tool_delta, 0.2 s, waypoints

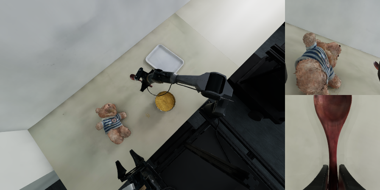R 6 768 264, -33 93 18, 49 1 87, 10. L -88 609 -183, -59 13 79, 69 -42 59, 99. Camera 826, 0 98 21, 100 0 0

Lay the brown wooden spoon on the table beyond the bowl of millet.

R504480509500499497490
